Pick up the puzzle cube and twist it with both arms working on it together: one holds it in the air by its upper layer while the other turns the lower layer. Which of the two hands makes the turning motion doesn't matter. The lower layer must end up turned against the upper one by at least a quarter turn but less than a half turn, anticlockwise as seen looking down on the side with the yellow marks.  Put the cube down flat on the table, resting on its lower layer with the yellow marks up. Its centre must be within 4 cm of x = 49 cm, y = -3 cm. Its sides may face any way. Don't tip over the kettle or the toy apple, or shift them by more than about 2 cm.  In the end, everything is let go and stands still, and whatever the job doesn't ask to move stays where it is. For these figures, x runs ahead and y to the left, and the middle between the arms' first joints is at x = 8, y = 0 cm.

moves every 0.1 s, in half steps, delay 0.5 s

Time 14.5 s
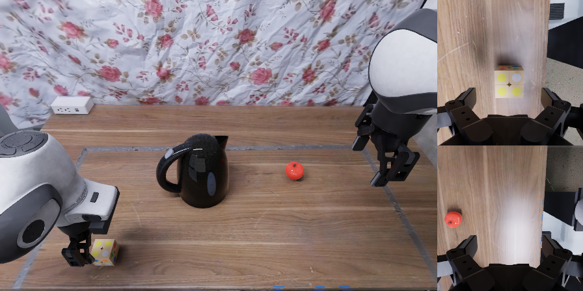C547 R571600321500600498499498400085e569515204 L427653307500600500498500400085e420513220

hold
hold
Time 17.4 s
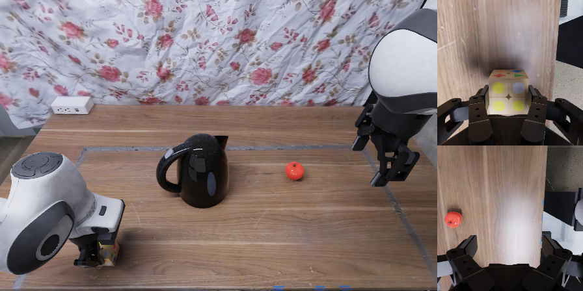C547 R571600321500600498499498400085e569515204 L427665307500600499498499400046e426509244

R456498503501500519500 L529454508499500492490e464536443
R440496505500500523500 L534430511500500487490
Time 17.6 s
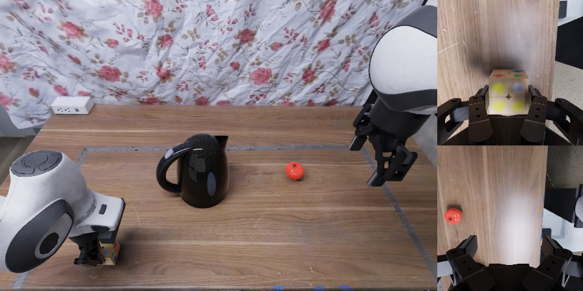C547 R568600322495600499499499400085e569515204 L428662307502600500498500400046e422511237

R467500504501500515500 L514454503499500492490
R469502503499500515500 L523466504498500494490
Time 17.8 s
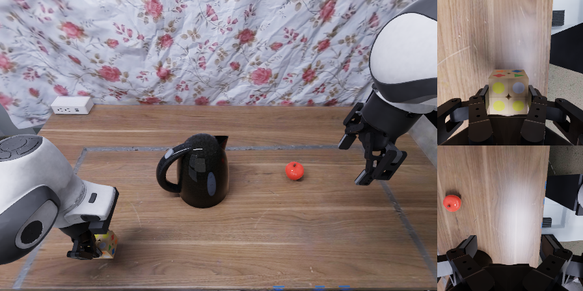C547 R563599322488599499499499400085e571515204 L428654307506600500499500400046e416514222

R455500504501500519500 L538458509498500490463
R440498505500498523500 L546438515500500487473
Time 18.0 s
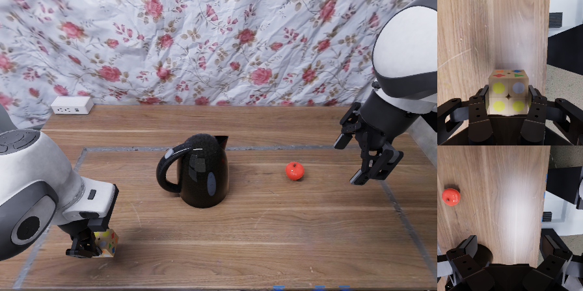C547 R559599322482598499499498400085e572515204 L430650308507600500499500400046e413517215

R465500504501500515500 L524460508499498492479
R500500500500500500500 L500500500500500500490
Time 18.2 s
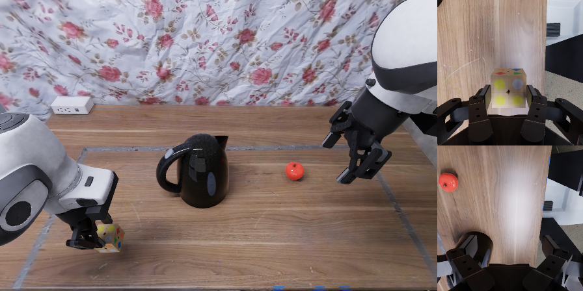C547 R554598322475597499499499400085e573515205 L433643309512599500499500400041e409522208

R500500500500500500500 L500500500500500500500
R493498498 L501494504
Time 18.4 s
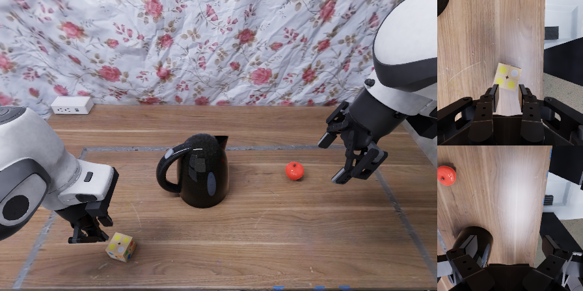C547 R550598322470595499499498400085e574515205 L436640309514599500499500400024e407524205

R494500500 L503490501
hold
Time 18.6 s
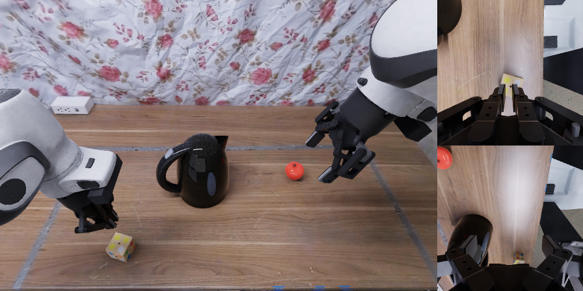C547 R545598323463593499500499400085e576515206 L440634311518598500499500400006e405527203

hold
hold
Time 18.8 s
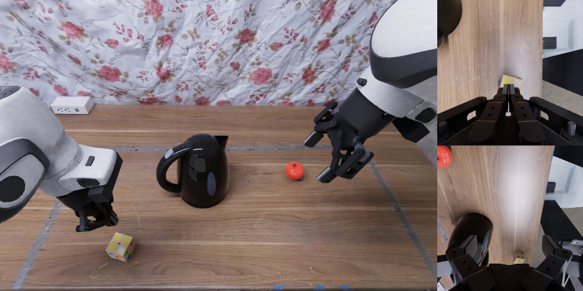C547 R545598323463593499500499400085e576515206 L440634311518598500499500400001e404527203

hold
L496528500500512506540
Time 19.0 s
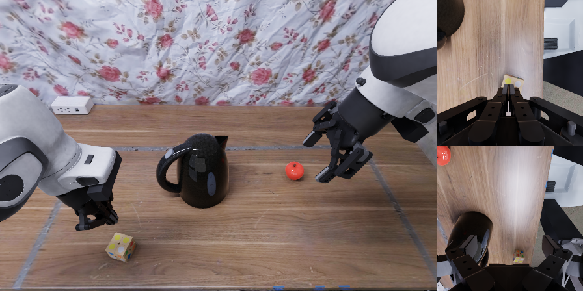C547 R544598323462593499499498400085e576515206 L440633311519598500499500400001e404528203

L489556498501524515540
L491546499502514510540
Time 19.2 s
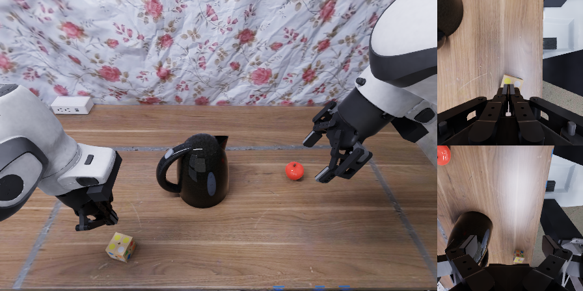C547 R544598323462593499499498400085e576515206 L440633311519598500499500400001e404528202

L494536502503512507540
L489534500503516509540
L492546496502516510540
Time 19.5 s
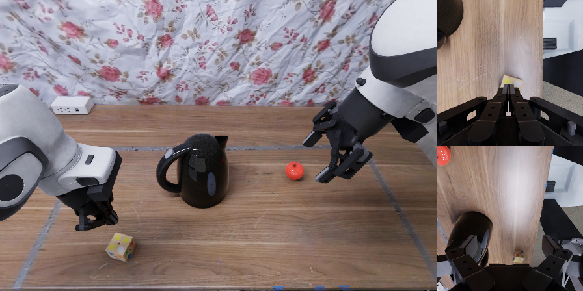C547 R544598323462592499499498400085e576515206 L440634311518598500497500400003e405527204

L501528502500508506540
L497518503500506504535
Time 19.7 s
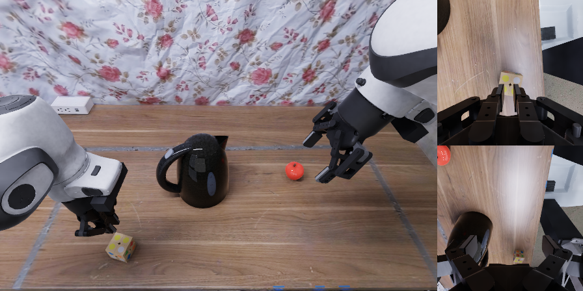C547 R544598323462592499499498400085e576515206 L439640310513599499489500401018e406524208

L494518502502508506525e496496523
L496524500502510506516e498492529
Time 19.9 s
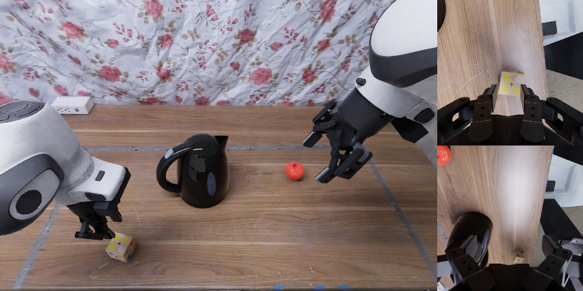C547 R544598323462592499499498400085e576515206 L438642310510599499484501401037e407522211

L500520500501506504507
L496516501500504504500
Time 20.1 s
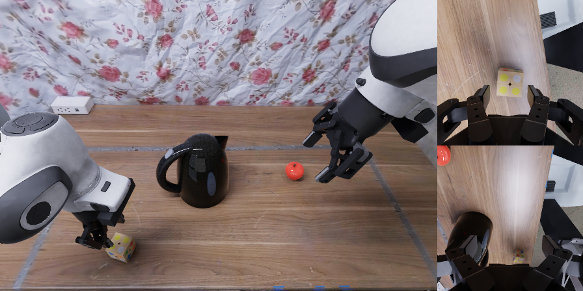C547 R544598323462592499499498400085e576515206 L438647310507600499479500402055e409519215

L496518501500506504500
L498516501500506504500
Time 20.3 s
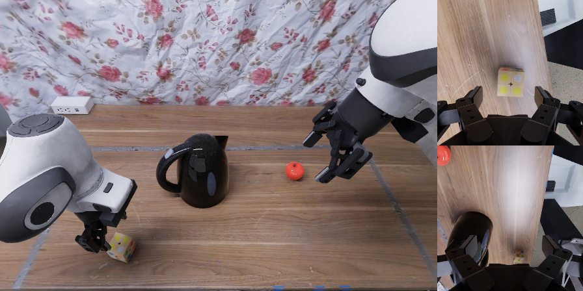C547 R544598323462592499499498400085e576515206 L438648310505600499477500403073e409518218

L498514501501506504500
L496508501e495500510
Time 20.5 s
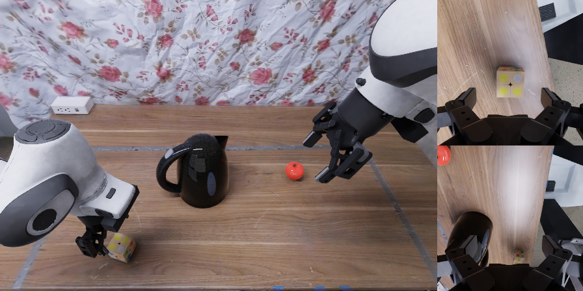C547 R544598323462592499499498400085e576515206 L438650310503600500474500404085e409517221

L497504499e491504503
hold
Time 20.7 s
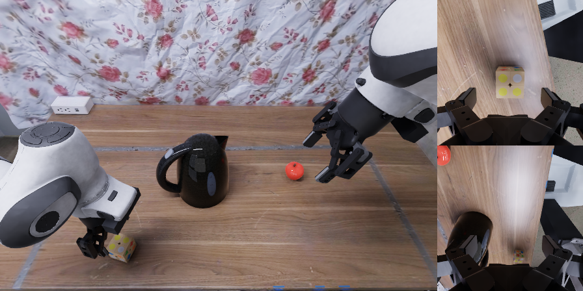C547 R544598323462592499499498400085e576515206 L438652310502600499472500404085e410516223

hold
hold
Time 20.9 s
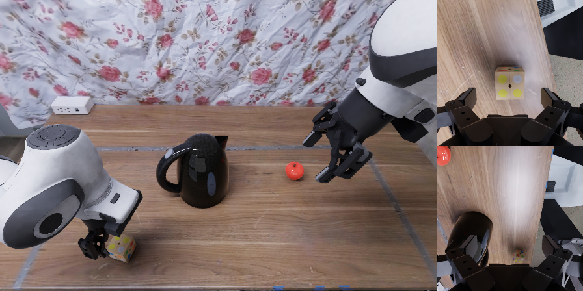C547 R544598323462592499500498400085e576515206 L438653310500600499469499405085e411515226

hold
L497518499500498500484
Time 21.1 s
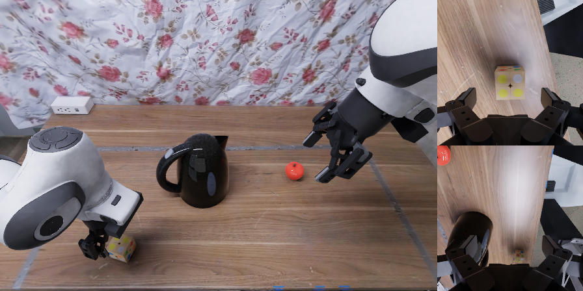C547 R544598323462592499500498400085e576515206 L437654310500600500469500405085e411515227

L497532499500498500484
L502538499500498500488
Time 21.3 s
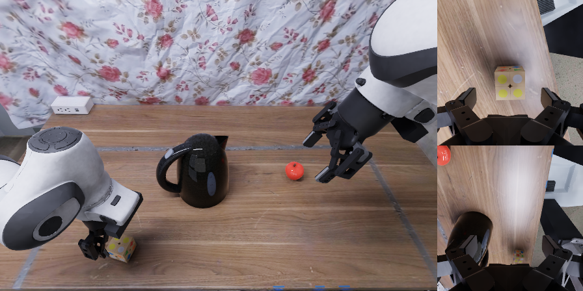C547 R544598323462592499500498400085e576515206 L437654310500600500469500405085e411515226

L503528501
L501520502
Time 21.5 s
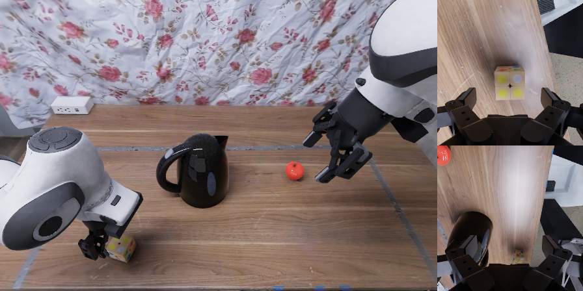C547 R544598323462592499500498400085e576515206 L437654310500600500469500405085e411515227

L498516501
L500516500e509498531
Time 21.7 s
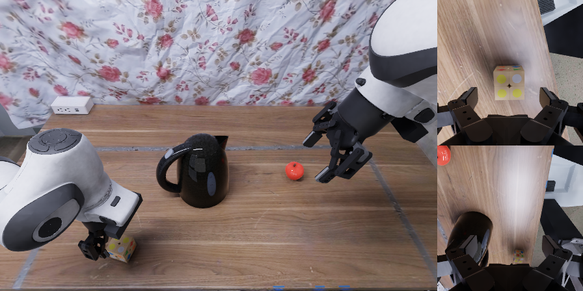C547 R544598323462592499500498400085e576515206 L437656310500600500469500405076e412514229

L500516500499498498500e509498531
L499514503
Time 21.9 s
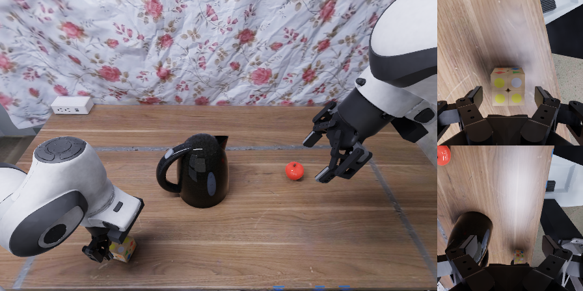C547 R544598323462592499500498400085e576515206 L437659310499600500470499405068e415512236

L499512503
L501508502
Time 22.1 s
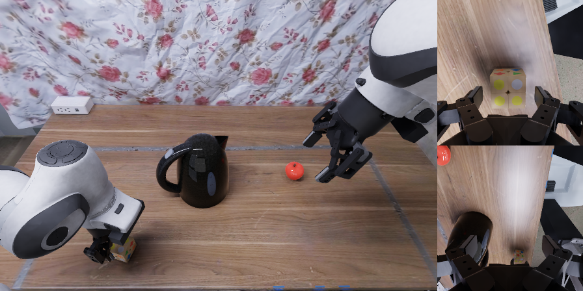C547 R544598323462592499500498400085e576515206 L437661310500600500470500405068e417512239

hold
hold
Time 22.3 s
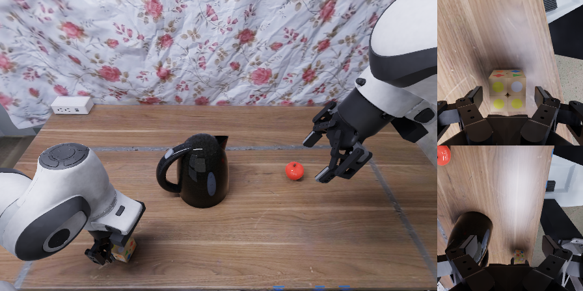C547 R544598323462592499500498400085e576515206 L437663309500600499470499404068e419511242

hold
hold
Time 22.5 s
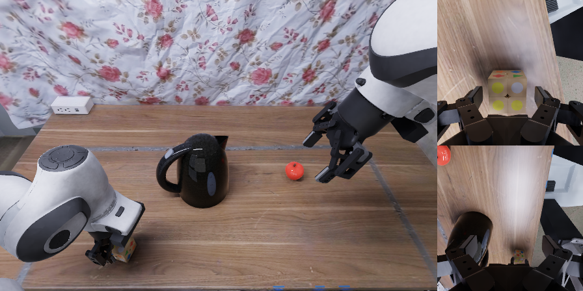C547 R544598323462592499500498400085e576515206 L437664310500600499471500404068e420511245

hold
L500500500500500500460
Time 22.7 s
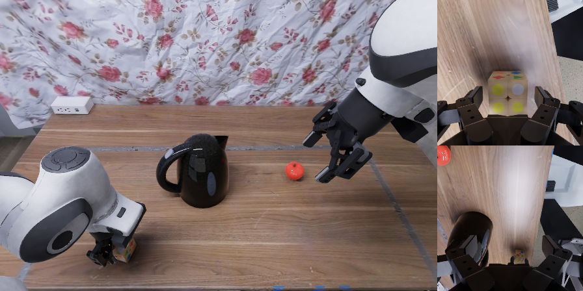C547 R544598323462592499500498400085e576515206 L437665310500600499471499404068e421511247

L500500500500500500460
L500500500500500500460
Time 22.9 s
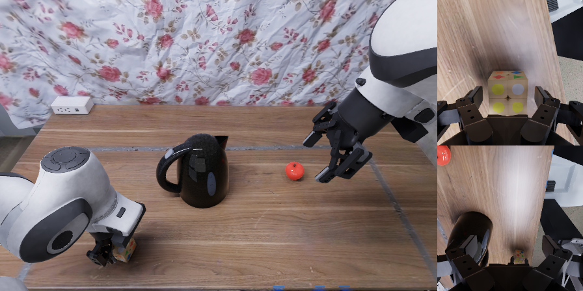C547 R544598323462592499500498400085e576515206 L437665310500600499471500404068e421511247

L500500500500500500460
L500502500500500500460
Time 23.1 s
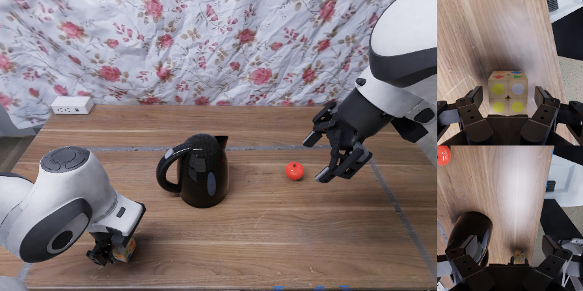C547 R544598323462592499500498400085e576515206 L437665310500600499471500404068e421511247

L499502498500500500460
R485498501500500506500 L504472500499498496460e439518433
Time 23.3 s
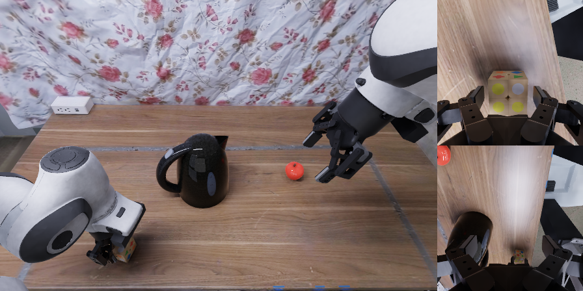C547 R544598323462592499500498400085e576515206 L437665310500600499471500404060e421511247

R468496501500500513500 L507442502500496494490e402538374
R460498502502500516500 L506418504500494489490
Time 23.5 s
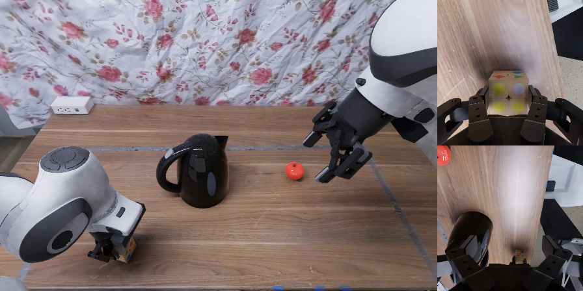C547 R544598323462592499500498400085e576515206 L437665310500600500471500404046e421511247

R475502503502500510500 L497446499500496494490
R477502502500500511500 L516458498496496495490
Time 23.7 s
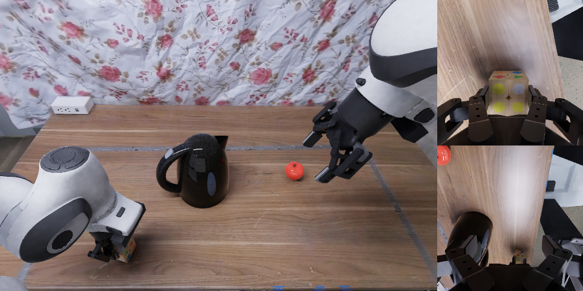C547 R544598323462592499500498400085e576515206 L437665310501600500471500404046e420511246

R471498502501500515500 L529446508497494493490
R463498503502500516500 L528426511498494488490
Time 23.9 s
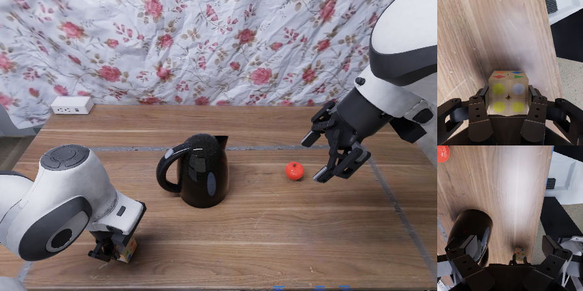C547 R542598323459591499499498400085e577515206 L438662310502600499472500404046e416513240

R475500501502500510500 L512450504499496492490
R475502501500498511500 L520458503499496492490
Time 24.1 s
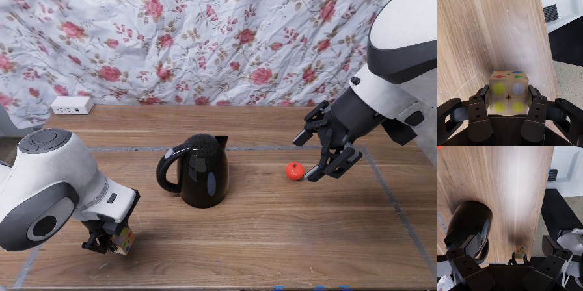C547 R538597323454589499499499400085e578514207 L438654310507600500474501403046e405518225

R469500503500500513500 L535452508498492490490
R463502503502500516500 L541434512498492488490
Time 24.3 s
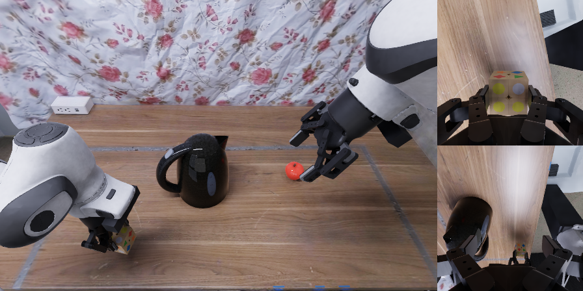C547 R535597323451587499499498400085e578514208 L441650311509600499476501403046e403521220

R475502501502500510500 L522454507498496494490
R477504500500500511500 L527462509499496492490e477520500
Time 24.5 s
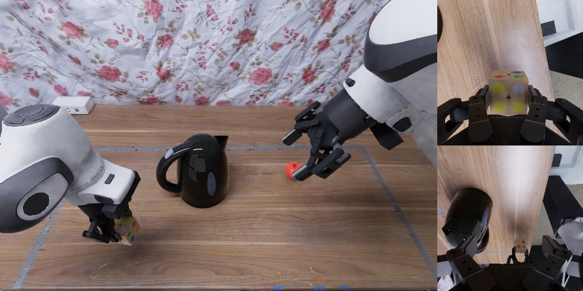C547 R532597323446584499499499400085e580514208 L443643312513599498478501403046e399526214

R471502502500500513500 L540456511498492490490e475518507
R461504504502500516500 L551442515498492488490
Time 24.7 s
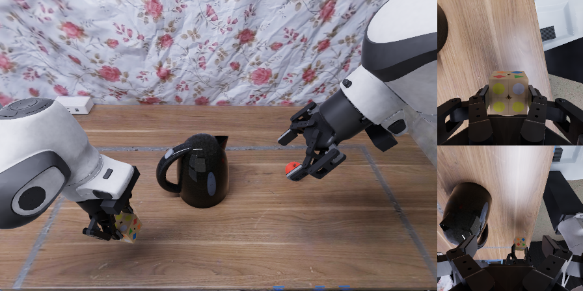C547 R529597323443582499500498400085e580514209 L446639312517599498480502402046e397528212

R475506503502500510500 L529460510498494494490
R477506502502500512500 L532466512499494492490
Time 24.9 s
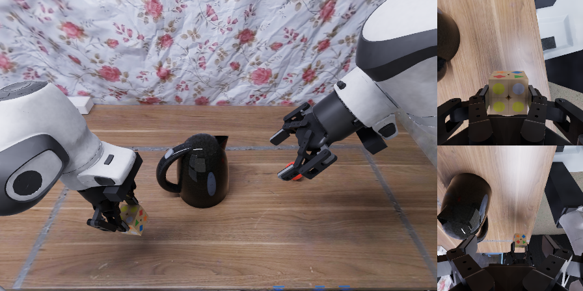C547 R525597324439579499500499400085e581513210 L450633313521598498482502402046e395530210

R471504502501500515500 L540462511498494488490
R462508501502500516500 L555450516500494487490
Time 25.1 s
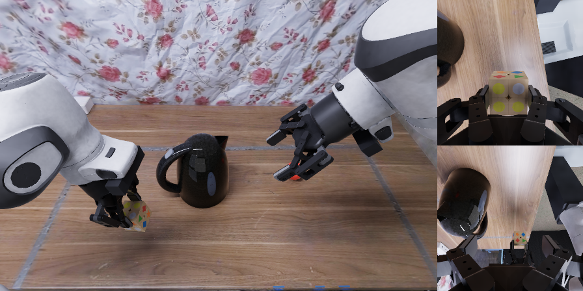C547 R523597324435576499499498400085e582513211 L453629314524597498484502401046e393532211

R475508501502500510500 L536464512498494494490
R477506502502500510500 L536468512497494493490
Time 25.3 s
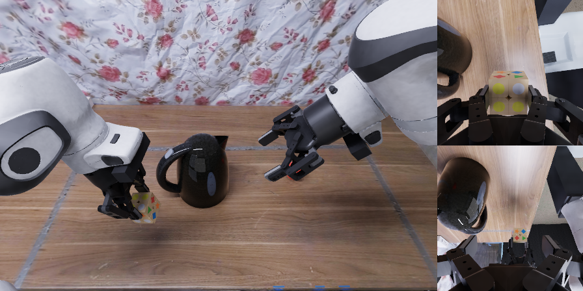C547 R519598324432573499499499400085e583513213 L458624316528596498486502401046e390534212

R473508502501500515500 L544466514498492490490
R465512502501500515500 L554458520500492489490
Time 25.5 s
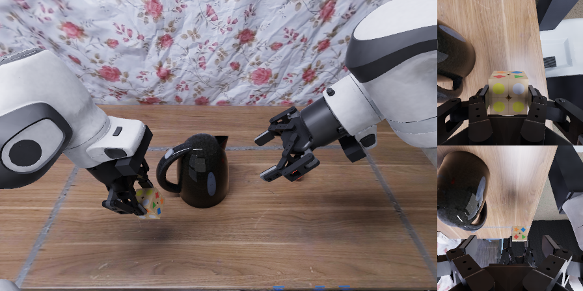C547 R517598324428570499499499400085e583512214 L461621317532595498488502401046e390534214

R475512501502500510500 L539470513500496494490
R481504501501500508500 L529478510498496494490
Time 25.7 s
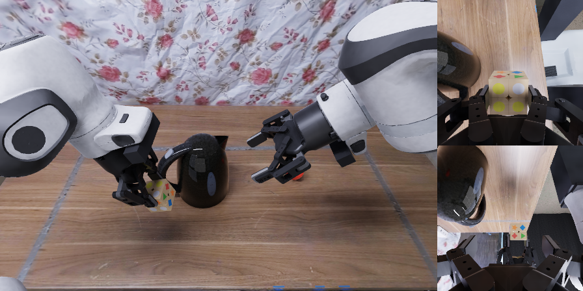C547 R513599324425566500500499400085e584512217 L467616318536593498490502400046e388534216

R485504501502500510500 L527480509498494494490
R483510500501500508500 L529480510500496494490
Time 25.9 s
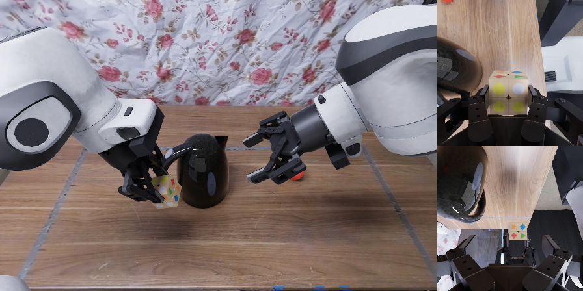C547 R511599324422563500500499400085e584511218 L471613319539592498493501400046e388534218

R485508499502500506500 L523484511500496496490
R489504500501500504500 L515488507
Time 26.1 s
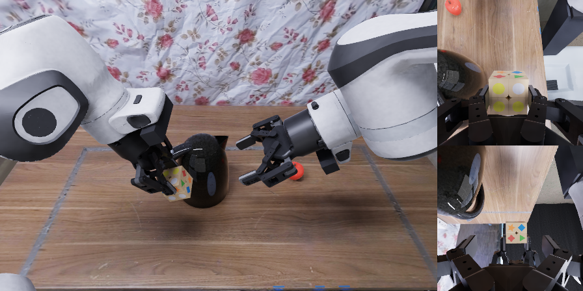C547 R507601324419559500500499400085e584511221 L476609321542591499495501400046e387533221

R494504500501500504500 L513490506499498498490
R494506500501500504500 L513490506499498498490
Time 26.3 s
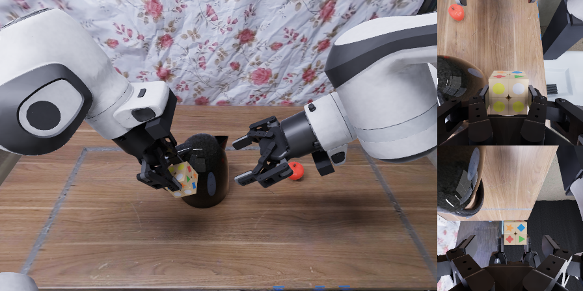C547 R505601324417556500499499400085e584510223 L479607322545589499496501400046e387532223

R494504500501500504500 L511490507499498498490
R493502498501500504500 L510492505499498498490
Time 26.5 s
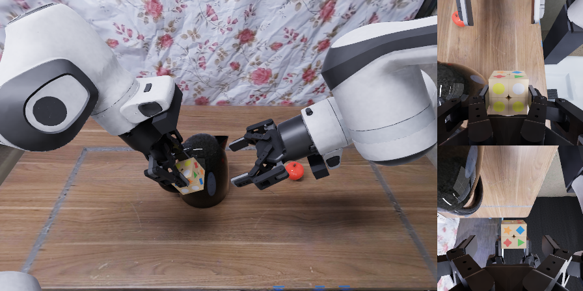C547 R504602324416554500500499400085e584510224 L482605323547588499497501400046e387532225

R494502500501500504500 L512490504501498497490
R496502500 L508492505
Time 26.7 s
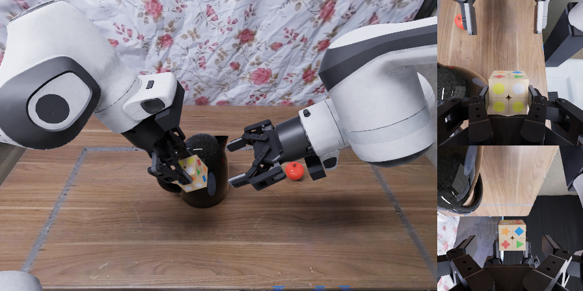C547 R503602324415553500499499400085e583510225 L484604323548588500498501400046e387532226

L503496501
Re491498499
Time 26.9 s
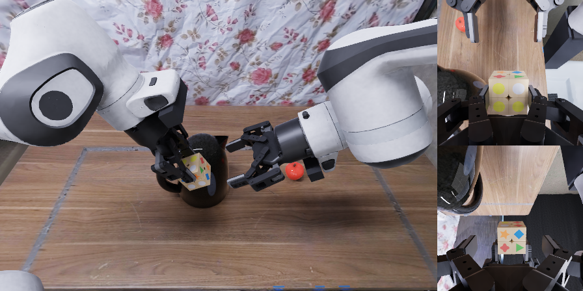C547 R502602325415552500499499400085e583510226 L485604324549587500499500400046e387531227

Re491498499
hold
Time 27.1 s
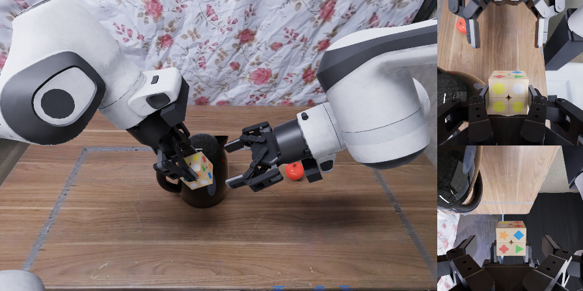C547 R501603324414551500499500400085e583509227 L486603324549587500499500400046e387531228

hold
hold
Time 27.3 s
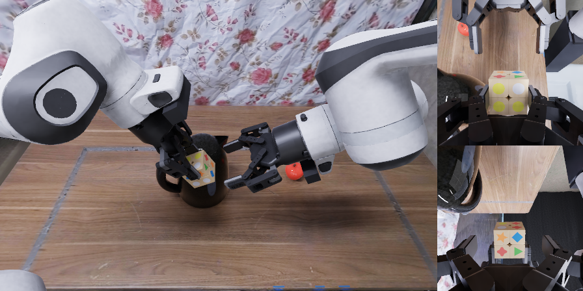C547 R501603324414550500499500400085e583509227 L487602325550587500499501400046e387531228

hold
R481512501501500502484
